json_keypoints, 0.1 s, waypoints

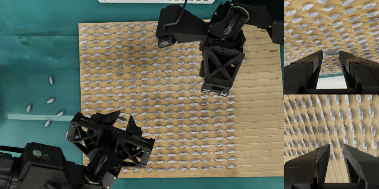R 69 -107 77, -37 7 -93, 91 -17 -37, 12. L -27 71 72, 41 -15 -90, 32 95 -1, 17. Camera -5 10 686, 5 3 -100, 1 -100 -3
{"right": {"points": [112.8, -115.4, 188.2, 54.3, -104.2, 82.8, 83.1, -109.7, 71.0]}, "left": {"points": [-75.9, 88.8, 180.4, -20.6, 88.6, 72.3, -32.6, 53.6, 72.6]}}

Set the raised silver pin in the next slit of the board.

{"right": {"points": [108.5, -90.4, 189.9, 40.1, -73.7, 91.4, 67.9, -81.3, 76.2]}, "left": {"points": [-94.1, 60.4, 196.4, -39.0, 54.5, 88.7, -50.7, 23.5, 89.5]}}
